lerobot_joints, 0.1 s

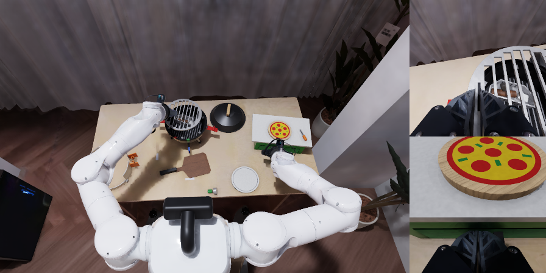R joints -19 -15 -18 -95 102 4 -26, 489 -413 46, 70 -10 -71, -14 -99 0, 0. L joints 16 -54 -14 -78 -108 44 44, 641 134 199, 63 -11 -77, -17 -98 0, 4. Camera -100 -43 1224, 50 -1 -87, -3 -100 -1
{"right_j1.pos": -19.4, "right_j2.pos": -15.0, "right_j3.pos": -18.0, "right_j4.pos": -95.4, "right_j5.pos": 102.5, "right_j6.pos": 3.6, "right_j7.pos": -26.0, "right_grip.pos": 0, "left_j1.pos": 16.1, "left_j2.pos": -54.4, "left_j3.pos": -14.4, "left_j4.pos": -77.8, "left_j5.pos": -108.4, "left_j6.pos": 43.6, "left_j7.pos": 43.6, "left_grip.pos": 5}

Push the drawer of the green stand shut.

{"right_j1.pos": -19.4, "right_j2.pos": -15.0, "right_j3.pos": -18.0, "right_j4.pos": -95.4, "right_j5.pos": 102.5, "right_j6.pos": 3.6, "right_j7.pos": -26.0, "right_grip.pos": 0, "left_j1.pos": 16.4, "left_j2.pos": -54.9, "left_j3.pos": -11.9, "left_j4.pos": -76.7, "left_j5.pos": -106.9, "left_j6.pos": 41.8, "left_j7.pos": 40.6, "left_grip.pos": 0}
